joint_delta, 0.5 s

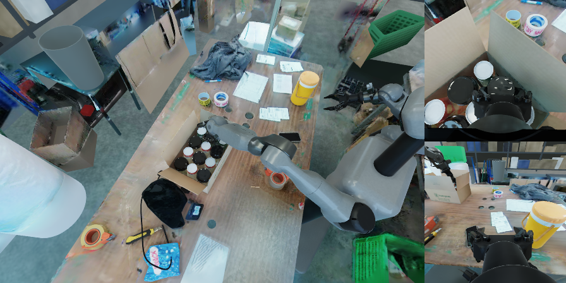R joints 42 -55 -65 125 55 -32 -51, 302 -446 230, 76 31 -56, 40 -92 3, 89. L joints 128 84 -46 -52 -133 37 23, 720 138 118, 33 -20 -92, -51 -86 0, 84. Camera 295 640 1186, 33 -39 -86, -77 -64 0

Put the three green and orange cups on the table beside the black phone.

L478500500493502514508486
